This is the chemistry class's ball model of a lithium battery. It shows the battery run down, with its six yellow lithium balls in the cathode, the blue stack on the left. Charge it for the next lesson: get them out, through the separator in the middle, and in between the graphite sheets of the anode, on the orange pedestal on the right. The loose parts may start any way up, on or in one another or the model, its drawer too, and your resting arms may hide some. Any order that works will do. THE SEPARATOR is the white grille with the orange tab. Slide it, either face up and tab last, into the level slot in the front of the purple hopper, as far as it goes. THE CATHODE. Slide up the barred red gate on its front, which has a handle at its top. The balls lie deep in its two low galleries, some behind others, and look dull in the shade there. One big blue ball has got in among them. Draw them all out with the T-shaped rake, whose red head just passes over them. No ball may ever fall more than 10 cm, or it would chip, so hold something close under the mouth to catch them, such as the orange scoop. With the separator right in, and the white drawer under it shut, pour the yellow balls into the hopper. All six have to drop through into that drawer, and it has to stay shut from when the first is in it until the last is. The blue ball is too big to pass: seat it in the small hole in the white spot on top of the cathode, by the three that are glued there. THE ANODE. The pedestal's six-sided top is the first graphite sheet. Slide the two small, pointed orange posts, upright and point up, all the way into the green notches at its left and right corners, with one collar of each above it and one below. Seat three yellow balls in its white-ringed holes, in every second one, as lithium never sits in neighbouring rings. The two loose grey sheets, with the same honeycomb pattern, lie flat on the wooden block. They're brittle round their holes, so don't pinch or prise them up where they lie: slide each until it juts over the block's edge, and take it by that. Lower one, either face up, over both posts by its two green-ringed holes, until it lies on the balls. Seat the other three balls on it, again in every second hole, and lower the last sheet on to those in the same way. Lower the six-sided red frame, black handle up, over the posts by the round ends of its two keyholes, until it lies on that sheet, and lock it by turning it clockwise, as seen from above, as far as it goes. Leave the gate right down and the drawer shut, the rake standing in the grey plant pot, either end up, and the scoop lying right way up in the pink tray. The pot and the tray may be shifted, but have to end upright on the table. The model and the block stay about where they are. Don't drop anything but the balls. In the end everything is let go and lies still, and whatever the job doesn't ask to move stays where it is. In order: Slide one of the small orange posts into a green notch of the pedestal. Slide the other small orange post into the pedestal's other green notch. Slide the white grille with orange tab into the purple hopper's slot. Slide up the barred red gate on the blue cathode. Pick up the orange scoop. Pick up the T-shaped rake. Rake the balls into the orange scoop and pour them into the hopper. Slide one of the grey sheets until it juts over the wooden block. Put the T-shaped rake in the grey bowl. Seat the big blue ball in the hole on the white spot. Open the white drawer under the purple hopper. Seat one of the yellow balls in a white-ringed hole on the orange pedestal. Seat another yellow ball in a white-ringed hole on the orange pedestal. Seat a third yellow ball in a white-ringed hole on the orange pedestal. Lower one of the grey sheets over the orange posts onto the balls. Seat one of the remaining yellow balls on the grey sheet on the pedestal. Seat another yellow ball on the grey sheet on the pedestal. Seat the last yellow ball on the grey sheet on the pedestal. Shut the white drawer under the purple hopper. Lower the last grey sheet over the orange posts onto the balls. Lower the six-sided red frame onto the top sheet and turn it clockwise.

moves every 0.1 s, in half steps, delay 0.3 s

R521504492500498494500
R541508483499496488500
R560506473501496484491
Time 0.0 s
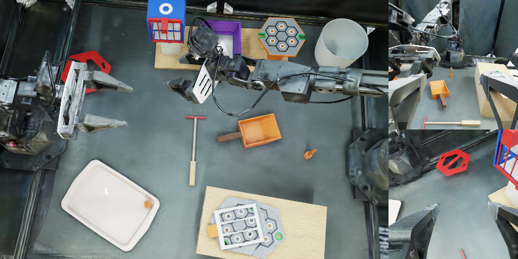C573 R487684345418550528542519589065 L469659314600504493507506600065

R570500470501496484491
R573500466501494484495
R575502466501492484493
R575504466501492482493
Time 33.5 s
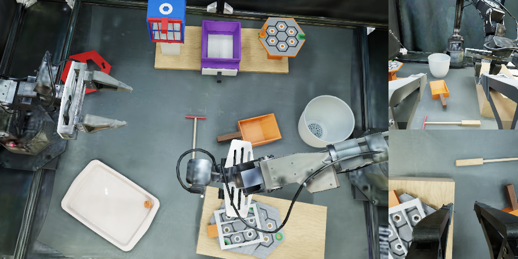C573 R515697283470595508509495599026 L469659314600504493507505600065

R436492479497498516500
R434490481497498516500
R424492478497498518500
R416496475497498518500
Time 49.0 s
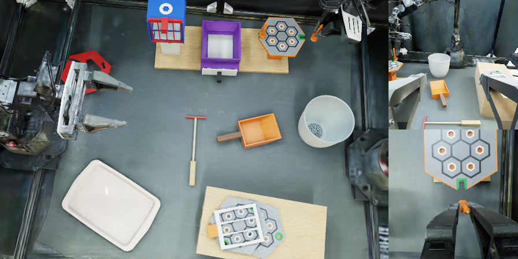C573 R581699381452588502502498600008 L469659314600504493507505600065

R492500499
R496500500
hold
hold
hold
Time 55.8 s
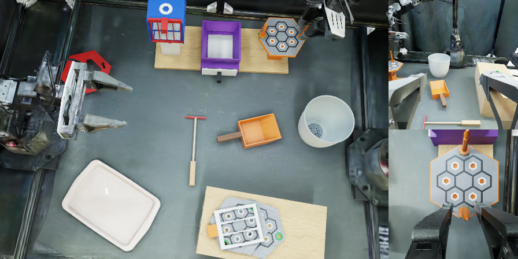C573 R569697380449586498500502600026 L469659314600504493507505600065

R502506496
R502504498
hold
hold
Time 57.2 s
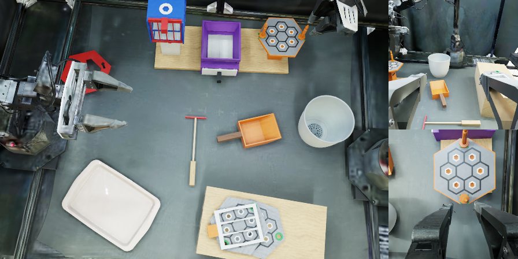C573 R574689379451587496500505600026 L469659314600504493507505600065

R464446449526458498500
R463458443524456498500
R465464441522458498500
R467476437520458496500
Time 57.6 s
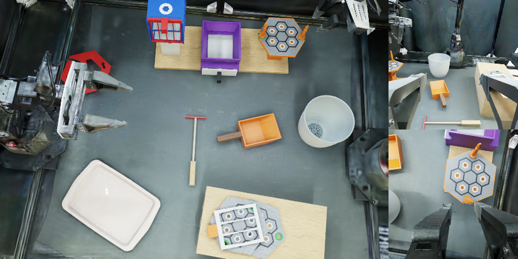C573 R573679374452588498484493598026 L469659314600504493507505600065

R466482435518456497505
R466488435516454495505
R466494435514454495505
R466496435512454495500
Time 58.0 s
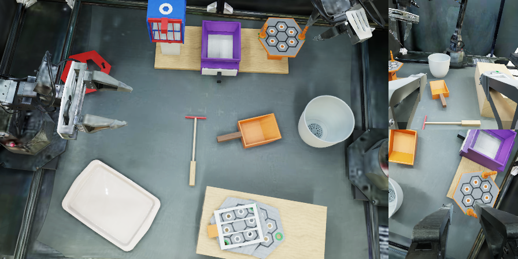C573 R566673363454589497456480588027 L469659314600504493507505600065

R466498435512454495500
R469498436512456495500
R469498436512454495500
R468500434512454495500
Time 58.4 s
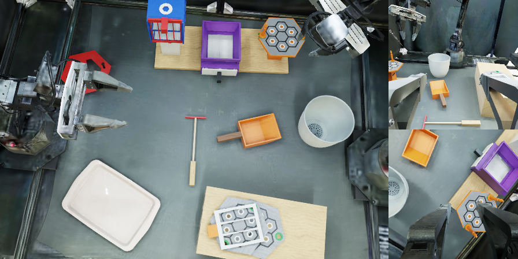C573 R561672352458591493434475571032 L469659314600504493507505600065

R469500438512454497500
R469500438512454497500
R471502438510454495500
R471500438510454497500
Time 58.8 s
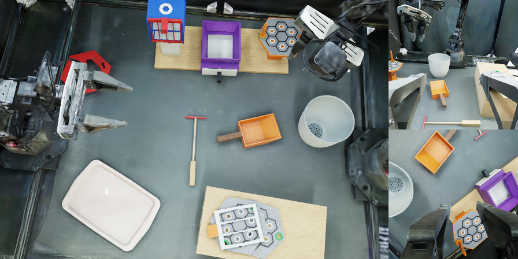C573 R555672342463592489417472548032 L469659314600504493507505600065

R469498438510452497505
R467496441512454499505
R465496443512454499500
R465494443512454499500
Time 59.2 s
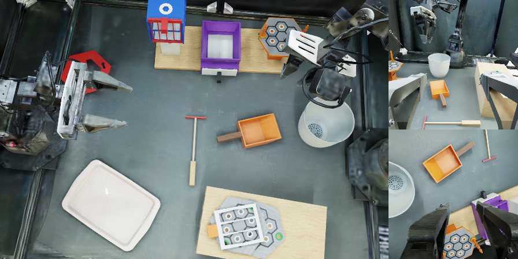C573 R552673332468594485407472525033 L469659314600504493507505600065

R465496445512454499500
R465494445512454499500
R465496441510452499500
R465496441510454501500
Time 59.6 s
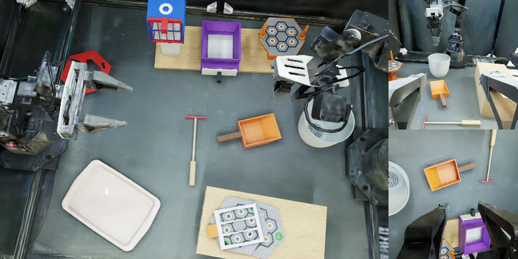C573 R547673322473595483404473497036 L469659314600504493507505600065

R465496443512454501500
R465496441512454501500
R463494441512454501505
R463494437510452501505
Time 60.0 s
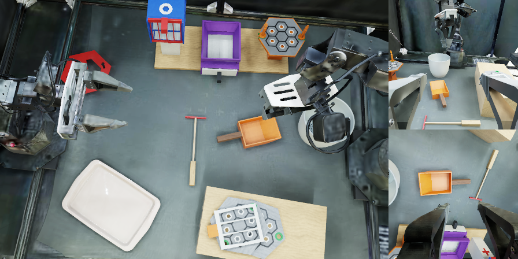C573 R541673311479596483410474465036 L469659314600504493507505600065

R465496437512454501500
R465496437512454501500
R462494435512454503500
R462494435510454503500
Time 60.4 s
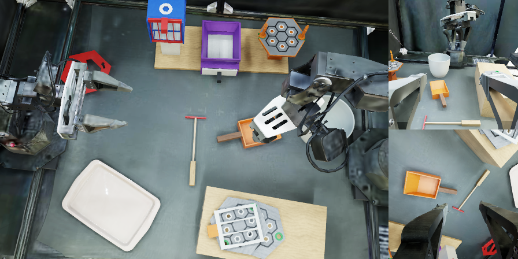C573 R536673301484597484423477440041 L469659314600504493507505600065

R462494435510454505500
R462496435512454505500
R462496431512452505500
R462496429512454505500
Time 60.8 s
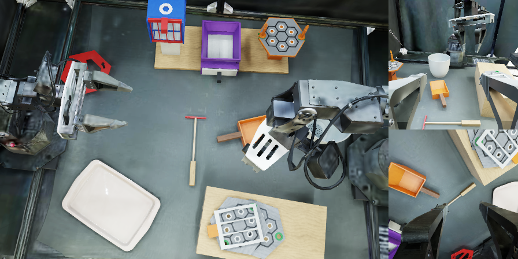C573 R530673290487598486443481420041 L469659314600504493507505600065

R462498429512454505500
R460498427512454505500
R460504427512454505500
R460510427512454505500
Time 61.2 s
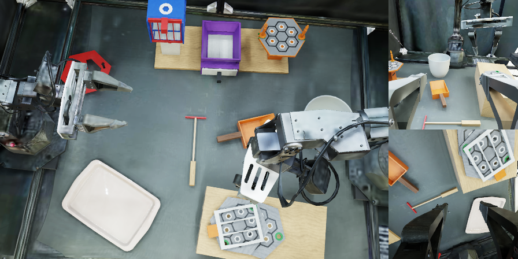C573 R525674280488599489464485408041 L469659314600504493507505600065

R462518427514454503500
R464522431514458501500
R476514450510470501500
R481514461508476501500
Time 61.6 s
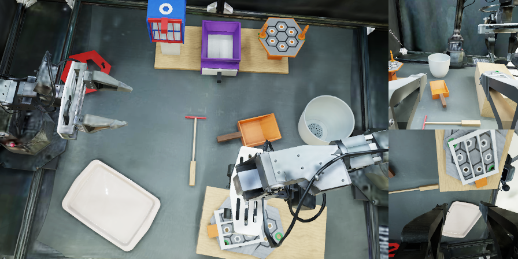C573 R518676268489599493491492401041 L469659314600504493507505600065

R481514469508476501500
R481516469508476501500
R486508475506482503500
R491506483502490504500
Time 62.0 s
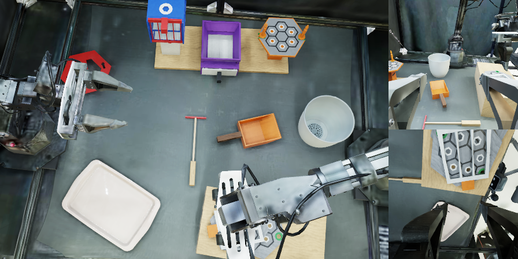C573 R514682260492600497511498401041 L469659314600504493507505600065

R493506489500494504500
R495506490
R497510492
R500514494
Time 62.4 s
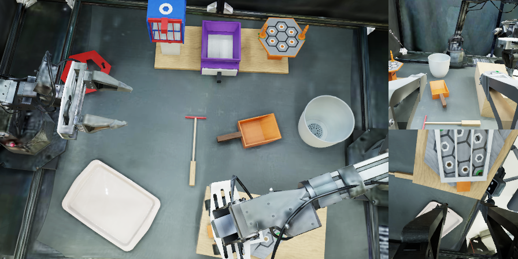C573 R512685257492600498517500401041 L469659314600504493507505600065

R501516494
R501512492
R503506494
R502500496
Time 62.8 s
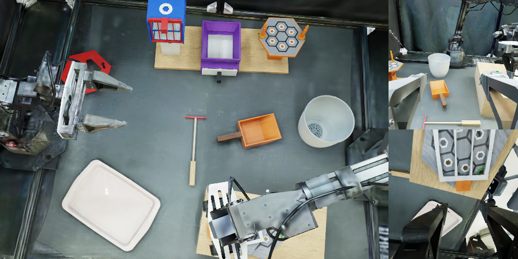C573 R511688257491600498517500401041 L469659314600504493507505600065

R503496494
R503496494
R502496496
R503496494
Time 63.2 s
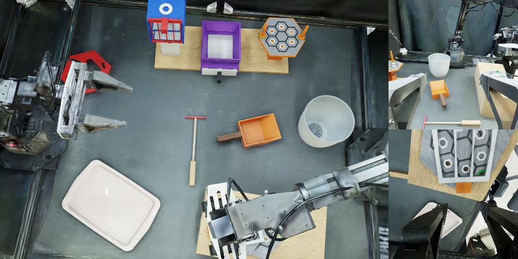C573 R511689256491600498517500402041 L469659314600504493507505600065

R502496496
R502496498
hold
hold
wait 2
